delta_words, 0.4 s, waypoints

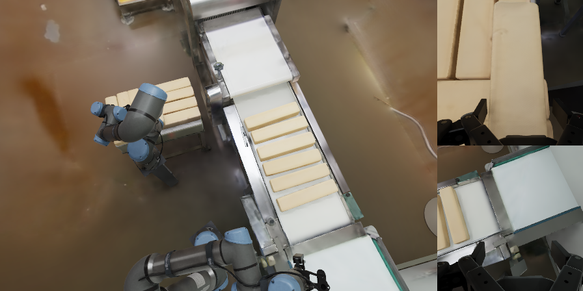R 308 989 -182, 47 88 -4, -4 -2 -100, 88. L -522 1466 611, 42 90 10, 30 -3 -95, 87. Camera 1493, 0 95 30, 100 0 0

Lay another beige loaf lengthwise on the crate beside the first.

L right 22 up 112 away 17 cw 1 open 1
